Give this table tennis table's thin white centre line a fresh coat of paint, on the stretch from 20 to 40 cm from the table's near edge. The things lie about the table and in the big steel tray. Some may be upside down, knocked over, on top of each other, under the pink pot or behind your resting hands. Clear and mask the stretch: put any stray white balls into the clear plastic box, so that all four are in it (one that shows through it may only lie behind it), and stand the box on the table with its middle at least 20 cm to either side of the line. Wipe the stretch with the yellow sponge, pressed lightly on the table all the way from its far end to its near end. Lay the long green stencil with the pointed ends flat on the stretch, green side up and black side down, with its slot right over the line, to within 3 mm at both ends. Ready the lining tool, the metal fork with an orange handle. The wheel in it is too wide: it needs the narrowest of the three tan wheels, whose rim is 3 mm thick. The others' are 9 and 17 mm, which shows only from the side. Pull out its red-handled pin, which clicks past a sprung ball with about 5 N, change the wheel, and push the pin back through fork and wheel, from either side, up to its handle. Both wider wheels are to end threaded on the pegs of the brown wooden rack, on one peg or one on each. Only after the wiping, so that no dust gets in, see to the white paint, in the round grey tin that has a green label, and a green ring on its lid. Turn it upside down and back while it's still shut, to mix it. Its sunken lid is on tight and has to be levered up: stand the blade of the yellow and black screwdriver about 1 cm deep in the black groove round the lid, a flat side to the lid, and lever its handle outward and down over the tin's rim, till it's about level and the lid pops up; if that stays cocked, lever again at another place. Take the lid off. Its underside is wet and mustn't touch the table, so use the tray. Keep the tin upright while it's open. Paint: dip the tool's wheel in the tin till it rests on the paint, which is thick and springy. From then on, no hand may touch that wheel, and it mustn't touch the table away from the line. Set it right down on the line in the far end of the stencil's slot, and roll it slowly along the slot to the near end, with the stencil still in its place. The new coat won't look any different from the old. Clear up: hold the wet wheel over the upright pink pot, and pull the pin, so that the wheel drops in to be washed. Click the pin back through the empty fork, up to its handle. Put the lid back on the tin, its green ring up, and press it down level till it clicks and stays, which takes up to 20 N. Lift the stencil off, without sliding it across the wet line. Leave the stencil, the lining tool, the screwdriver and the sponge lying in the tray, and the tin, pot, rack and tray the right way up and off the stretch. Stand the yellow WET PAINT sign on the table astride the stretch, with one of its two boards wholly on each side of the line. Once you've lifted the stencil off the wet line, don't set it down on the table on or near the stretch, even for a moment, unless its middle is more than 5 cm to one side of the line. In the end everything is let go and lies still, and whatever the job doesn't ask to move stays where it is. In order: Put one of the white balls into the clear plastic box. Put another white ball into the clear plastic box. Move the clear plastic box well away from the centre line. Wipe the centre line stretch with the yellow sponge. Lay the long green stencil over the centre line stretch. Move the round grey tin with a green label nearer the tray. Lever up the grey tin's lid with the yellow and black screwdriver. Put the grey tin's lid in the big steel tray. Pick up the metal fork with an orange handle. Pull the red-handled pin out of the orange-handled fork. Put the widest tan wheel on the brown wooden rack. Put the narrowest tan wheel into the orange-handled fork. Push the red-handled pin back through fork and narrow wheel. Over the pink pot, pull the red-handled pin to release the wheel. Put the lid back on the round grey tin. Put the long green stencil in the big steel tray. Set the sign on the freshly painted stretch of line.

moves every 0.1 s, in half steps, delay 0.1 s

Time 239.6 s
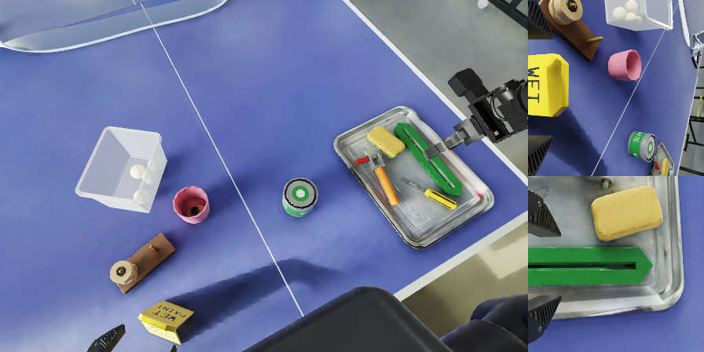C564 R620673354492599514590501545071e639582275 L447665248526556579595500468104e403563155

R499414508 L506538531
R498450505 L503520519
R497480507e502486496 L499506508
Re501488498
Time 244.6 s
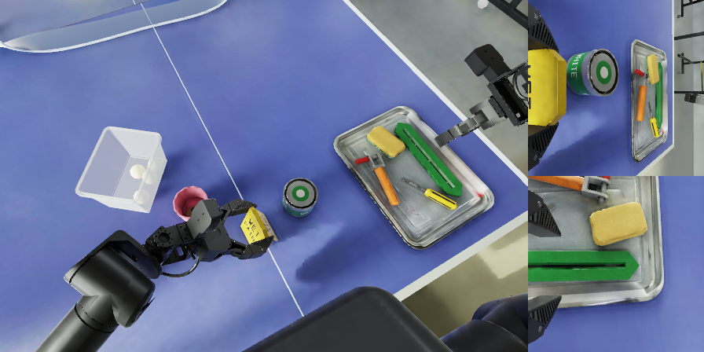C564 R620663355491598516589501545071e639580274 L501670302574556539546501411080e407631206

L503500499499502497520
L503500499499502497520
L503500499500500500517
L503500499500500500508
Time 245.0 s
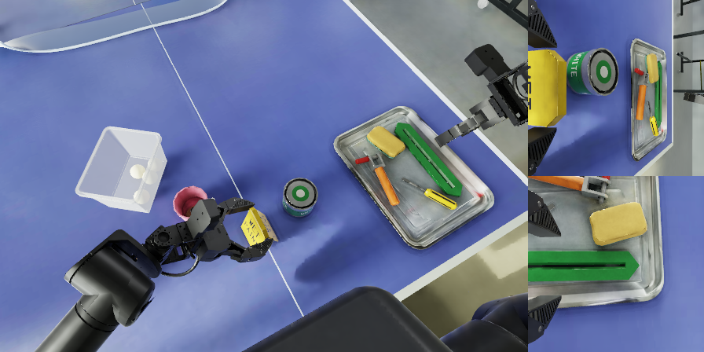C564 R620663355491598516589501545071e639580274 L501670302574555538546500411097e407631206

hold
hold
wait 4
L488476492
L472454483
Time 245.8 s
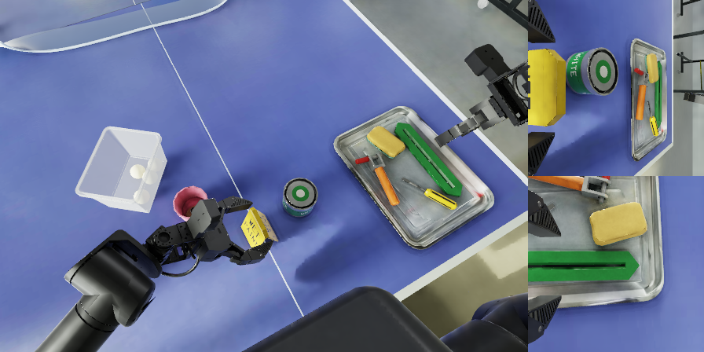C564 R620663355491598516589501545071e639580274 L501669301575555537545499411099e406630205

L444436479501496503500
L429432473500494504500
L404448464498486505500
L390464457497480507500
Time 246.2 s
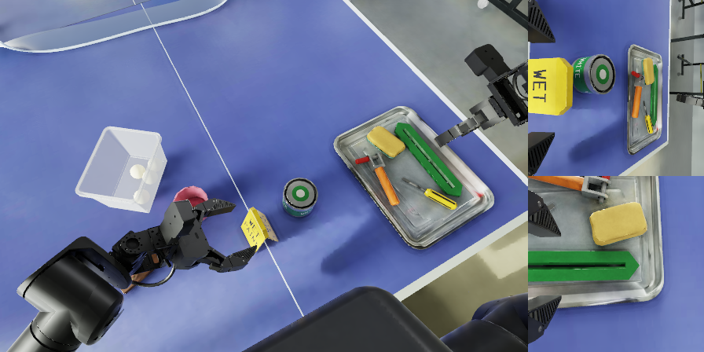C564 R620663355491598516589501545071e639580274 L487657295572557540550498413099e399620195

L381478453493476510500
L383476452493476510500
L396480458494480508500e487412415
L413484463495484506500e496416430
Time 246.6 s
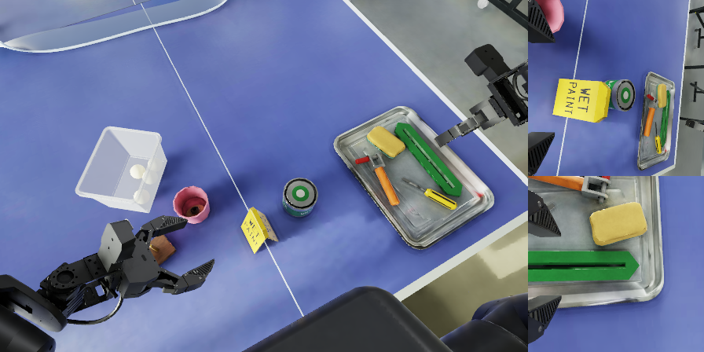C564 R620663355491598516589501545071e639580274 L464653285561563548563498423099e394604179

L455492478498492504500
L483498494
hold
hold
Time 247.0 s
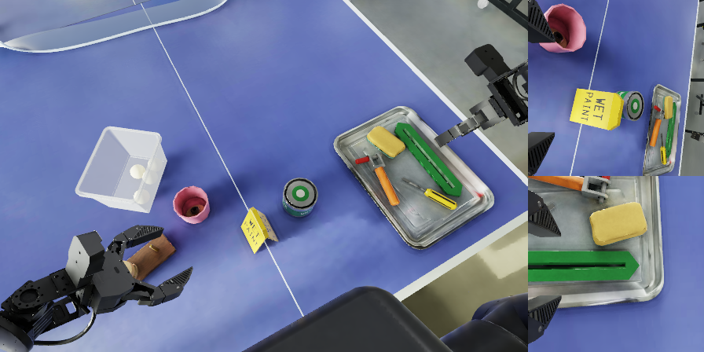C564 R620663355491598516589501545071e639580274 L458652283559564550566498425099e393596172

hold
hold
hold
hold
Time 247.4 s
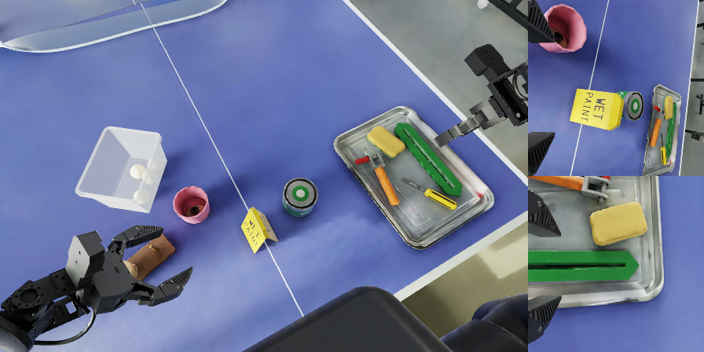C564 R620663355491598516589501545071e639580274 L458652283559564550566498425099e393596172

hold
hold
hold
hold
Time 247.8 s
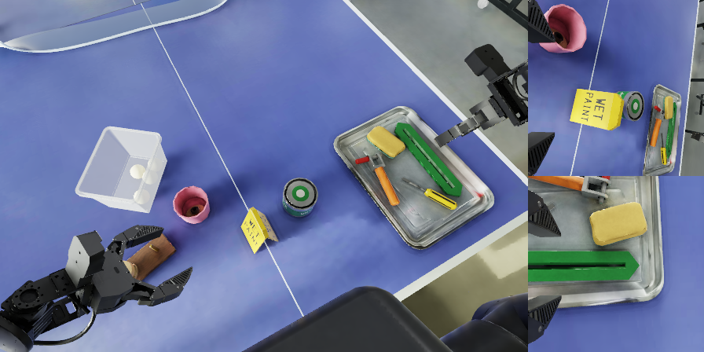C564 R620663355491598516589501545071e639580274 L458652283559564550566498425099e393596172

hold
hold
hold
hold
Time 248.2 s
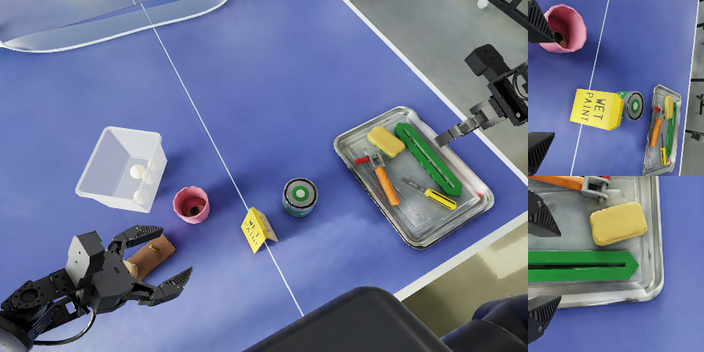C564 R620663355491598516589501545071e639580274 L458652283559564550566498425099e393596172

done
